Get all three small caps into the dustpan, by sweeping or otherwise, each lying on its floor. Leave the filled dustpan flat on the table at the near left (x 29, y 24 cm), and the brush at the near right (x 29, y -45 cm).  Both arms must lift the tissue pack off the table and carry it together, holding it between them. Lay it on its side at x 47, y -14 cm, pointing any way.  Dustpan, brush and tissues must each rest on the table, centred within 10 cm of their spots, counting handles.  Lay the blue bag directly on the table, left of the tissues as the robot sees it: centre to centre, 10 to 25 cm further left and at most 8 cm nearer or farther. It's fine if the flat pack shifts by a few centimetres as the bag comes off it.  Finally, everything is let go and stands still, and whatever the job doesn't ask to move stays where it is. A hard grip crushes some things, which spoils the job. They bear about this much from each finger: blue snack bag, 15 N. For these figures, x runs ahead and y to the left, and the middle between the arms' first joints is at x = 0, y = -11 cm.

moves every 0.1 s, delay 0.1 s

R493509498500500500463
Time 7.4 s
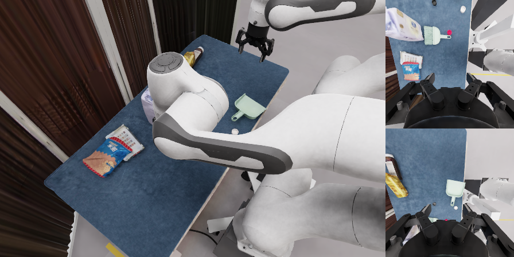C557 R557663441500600499582499443085e654577374 L486663339500600502583501445085e583578271

R486519497500500500463
R479529495500500500467
R477530496500501500476
R477528496500501500484
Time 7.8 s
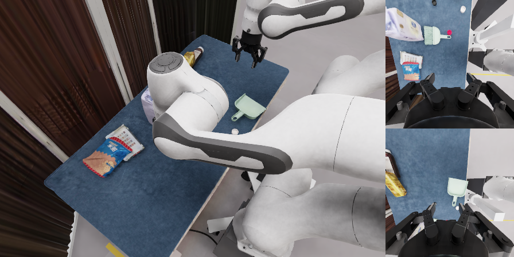C557 R552671439500600499582499443059e649575378 L486663339500600502583501445085e583578271

R477528495500500500493
R477530495
R477529495
R486518497
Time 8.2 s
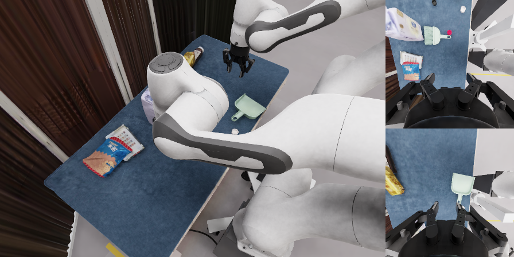C557 R543683437500600499582499443048e639571384 L486663339500600502583501445085e583578271

R485518497
R482521497501501501500
R476531495
R483522497
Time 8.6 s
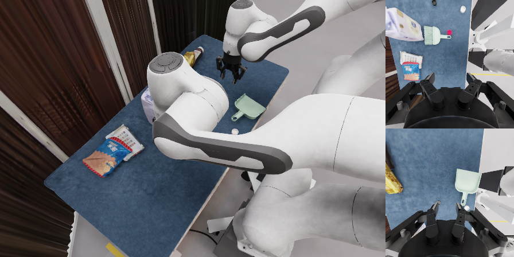C557 R537692436500600499582500442048e630570389 L486663339500600502583501445085e583578271

R485517498
R482520497
R477532495
R483523498
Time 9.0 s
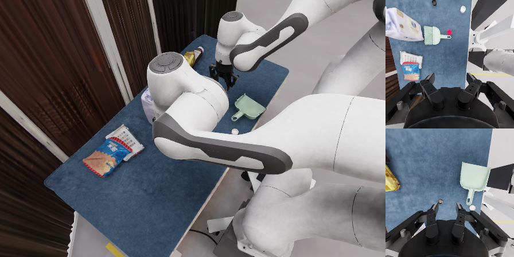C557 R530701434499600499582500442048e619570394 L486663339500600502583501445085e583578271

R485517499
R485516497
R482524496
R484521498
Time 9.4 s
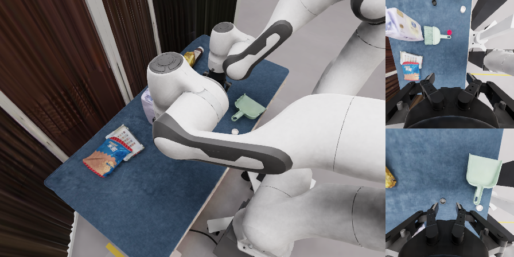C557 R524709432500600499582500442048e609572400 L486663339500600502583501445085e583578271

R490510500
R493507499
R493509499
R492510499
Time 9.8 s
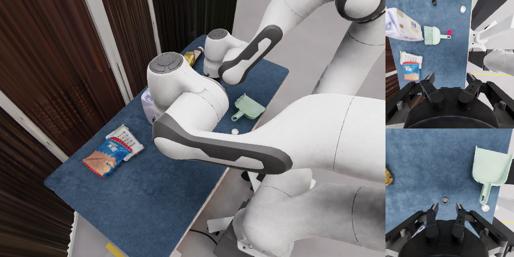C557 R520714432500600499582500442048e602574404 L486663339500600502583501445085e583578271

R493508499
R494505499500501500500
R495506499
R494507500
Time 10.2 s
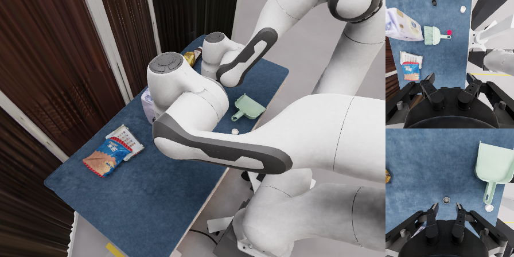C557 R518717431500600499581500442048e598575405 L486663339500600502583501445085e583578271

R495506499
R497503500
hold
hold
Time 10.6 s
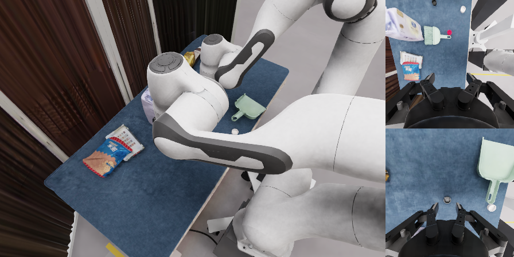C557 R516719431500600499581500442048e596576406 L486663339500600502583501445085e583578271

hold
R499510500
R499519500
R498524500
R498520500
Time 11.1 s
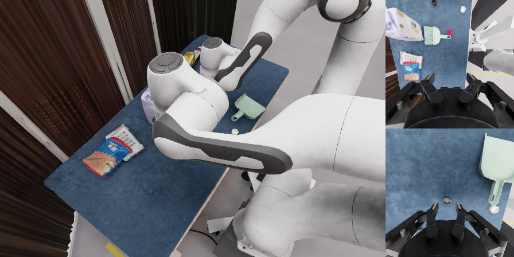C557 R516724431500600499581500442048e593578408 L486663339500600502583501445085e583578271

R498513500
R499508499
R499507500
R499507500
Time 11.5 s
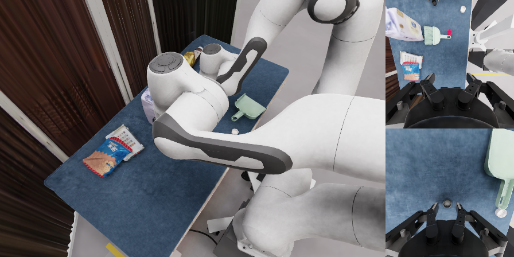C557 R516729431500600499581500442048e589580410 L486663339500600502583501445085e583578271

R499509500
R499509500
R499507501
R499507501
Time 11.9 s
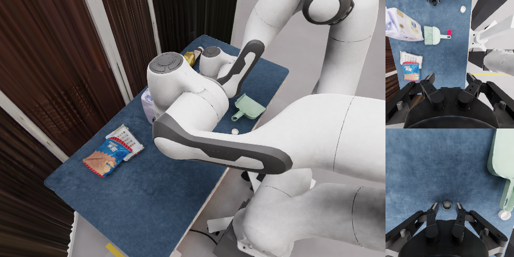C557 R516732430500600499581500442048e586582411 L486663339500600502583501445085e583578271

R500505500
R500503500
hold
hold
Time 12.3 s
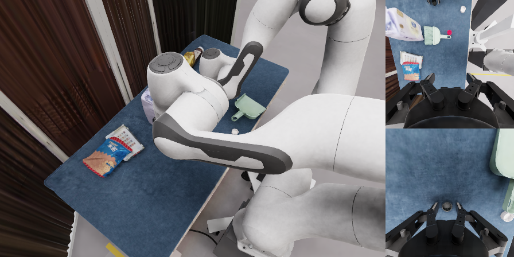C557 R516734430500600499581500442048e585583412 L486663339500600502583501445085e583578271

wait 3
R500499500501500500460
R500499500501500500460
R500500500500500500460
R501501500500500500465
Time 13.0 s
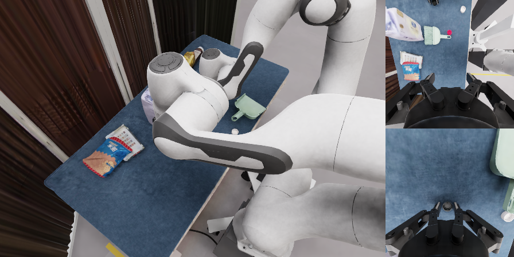C557 R516734430500600500581500442031e585583412 L486663339500600502583501445085e583578271

R501501500500500500473
R500501499500500500474
R500501499500500499474
R500501499500500499474
hold
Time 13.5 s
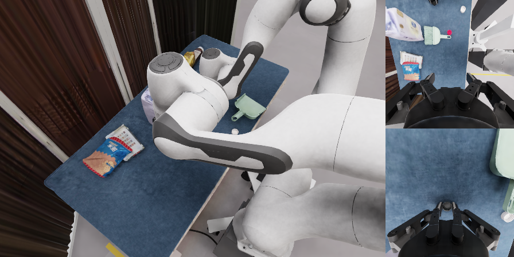C557 R516734431500600500581500442026e585583412 L486663339500600502583501445085e583578271

hold
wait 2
R500489501
R500478501
R509461500
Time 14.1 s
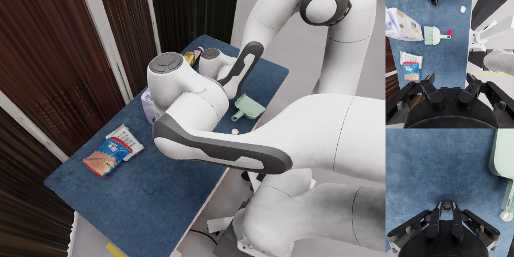C557 R516732431500600500581500441026e587581411 L486663339500600502583501445085e583578271

R519455498
R532471498499500500490
R536488498498500499490
R536499499
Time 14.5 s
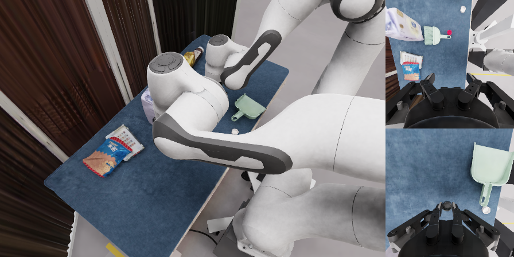C557 R524719430501600500581499441026e601574404 L486663339500600502583501445085e583578271

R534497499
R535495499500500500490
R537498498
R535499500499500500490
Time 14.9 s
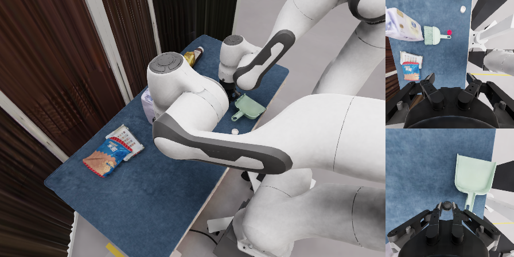C557 R539719429503600498581497441026e610571400 L486663339500600502583501445085e583578271

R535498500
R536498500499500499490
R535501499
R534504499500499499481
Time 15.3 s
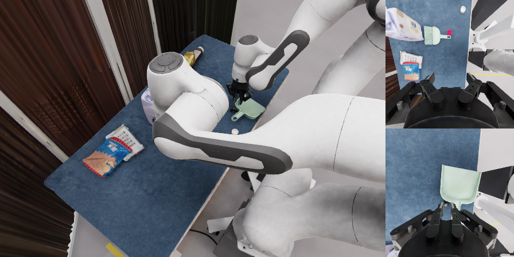C557 R554719429505600497581495441014e619570396 L486663339500600502583501445085e583578271

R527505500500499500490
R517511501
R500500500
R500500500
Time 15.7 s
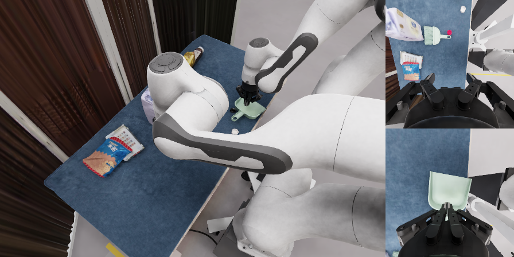C557 R563722428505600497581494442001e623570394 L486663339500600502583501445085e583578271

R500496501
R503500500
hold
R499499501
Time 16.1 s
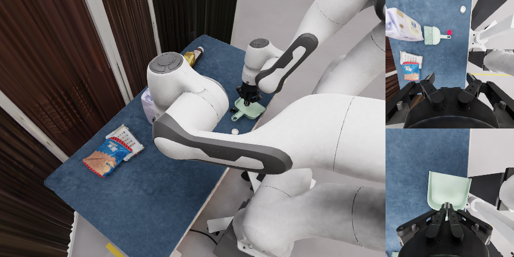C557 R564722428505600497581494442001e623570394 L486663339500600502583501445085e583578271

hold
hold
R491498500503500499540
R483497499506499498540
R476497498508499497539
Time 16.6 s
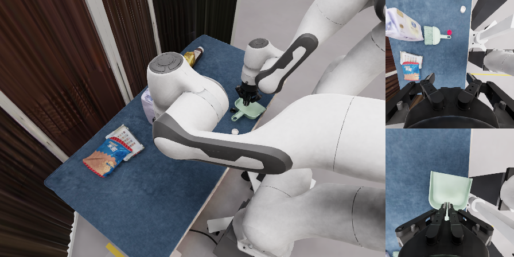C557 R561721428506600499581495442009e622570394 L486663339500600502583501445085e583578271

R479498498507499496531
R483498500506499497523
R486498500505499498514
R492500499503500499506
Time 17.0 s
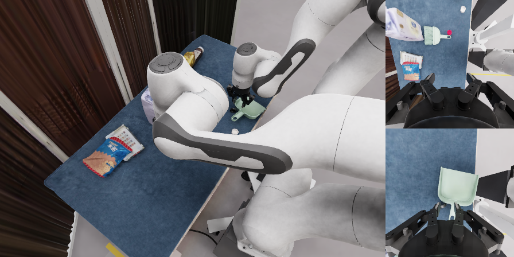C557 R553720428509599509582497443041e617570394 L486663339500600502583501445085e583578271

R494500500503500498500
R493499500503500498500
R491499500503500499500
R492499499503500499500
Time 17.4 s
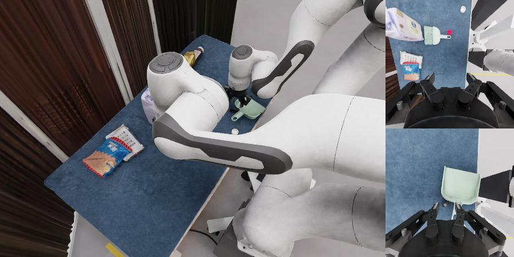C557 R550720427511599513583498444043e615570394 L486663339500600502583501445085e583578271

R494500500503500499500
R493499499503500499500
R495500500
hold
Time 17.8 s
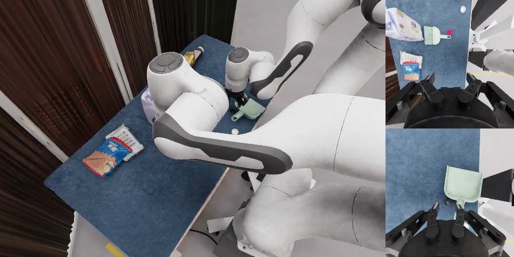C557 R547719427511598516583500444043e613571395 L486663339500600502583501445085e583578271

hold
hold
hold
hold
R500500500500503499484
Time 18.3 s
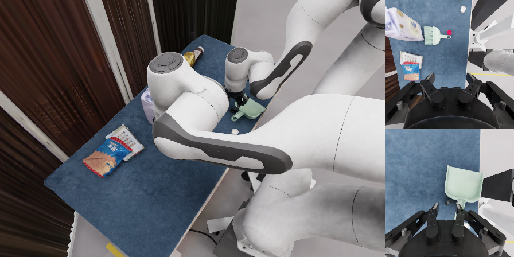C557 R547719427512598517583500444043e613571395 L486663339500600502583501445085e583578271

R499501500500507499484
R498501500500512499488
R498502500500516499500
R498502500500518499500
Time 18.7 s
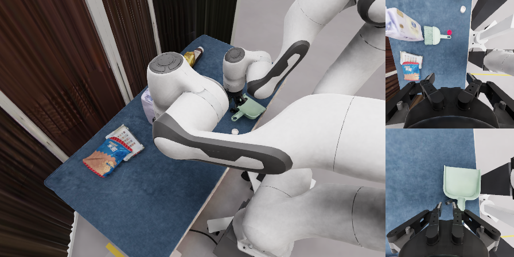C557 R547720427515598515574499433028e611571396 L486663339500600502583501445085e583578271

R497502500501518499500
R498502500501518499500
R498502500500518499500
R498502499500518500500
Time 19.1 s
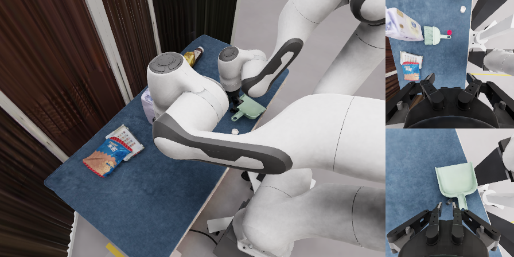C557 R546721428520597512554499416028e608572399 L486663339500600502583501445085e583578271

R498502500500518499500
R498502500500518499500
R497502500500518499500
R498502500500518499500
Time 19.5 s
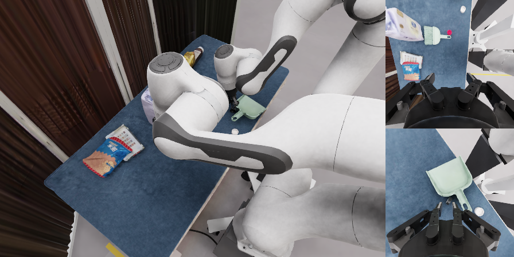C557 R546722428523597506529499404028e606572401 L486663339500600502583501445085e583578271

R499502499500518499500
R498502500500518499500
R498502501500518499500
R499502500500517499500
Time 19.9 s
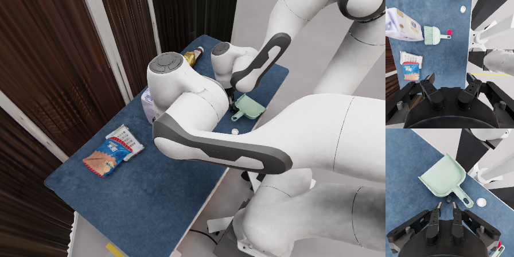C557 R545723428525597501503500400028e604573404 L486663339500600502583501445085e583578271

R499502500500515500500
R500505499500510500500
R500509499500505500500
R501512500
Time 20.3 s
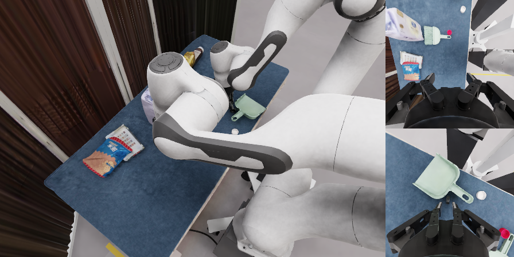C557 R545724428526597496485500401028e602574406 L486663339500600502583501445085e583578271

R502511501
R502509501
R501505500
R501505500
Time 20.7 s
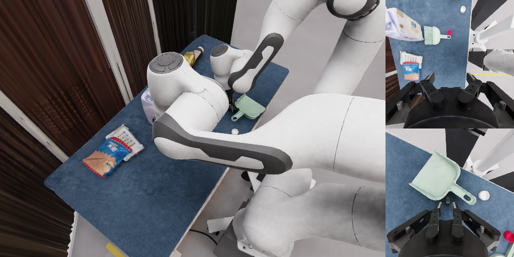C557 R546728428526596496484500401028e599575408 L486663339500600502583501445085e583578271

R502506500
R503508500
R502508499
R501506500
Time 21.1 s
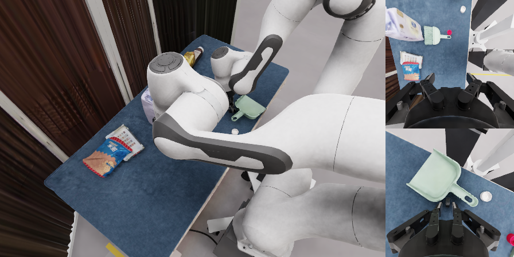C557 R546731428526596496484500401028e598576410 L486663339500600502583501445085e583578271

R500503500
hold
hold
hold
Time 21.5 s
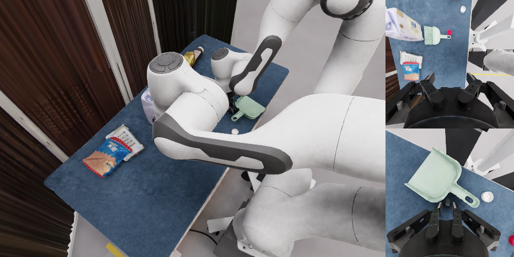C557 R547732428526597496484500401028e597577411 L486663339500600502583501445085e583578271

R500500500500500500472
R501500500500500500472
R500499500500500500476
R500499500500500500485
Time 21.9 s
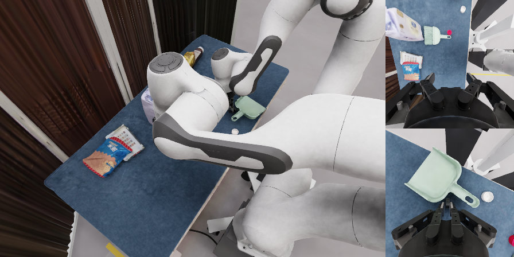C557 R547732428526597496484500401012e597577411 L486663339500600502583501445085e583578271

R500499500500500500490
R501500500500500500490
R501500500500500500490
hold
hold
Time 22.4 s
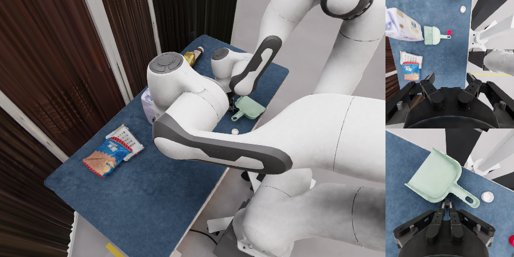C557 R547732428526597496484500401010e597576410 L486663339500600502583501445085e583578271

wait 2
R495490500
R490481501499500501490
R494465501494501503490
R502457499490502505490
R517469500486502508490
